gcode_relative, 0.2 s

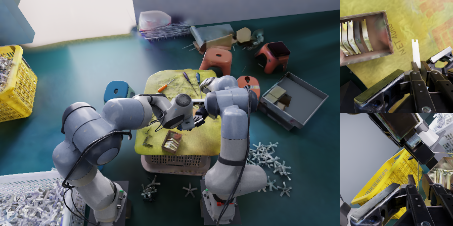R 354 -153 119, -76 64 2, 47 58 -66, 18. L 367 -124 148, 17 -9 -98, 84 -50 19, 11. Camera -190 -26 1188, 52 -1 -85, -2 -100 0

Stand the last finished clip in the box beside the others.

T1 G91 G1 X0.0 Y0.0 Z0.0 A0.0 B0.0 C0.0 S18.9
T2 G91 G1 X-0.2 Y0.4 Z-0.4 A0.0 B0.0 C0.0 S7.1
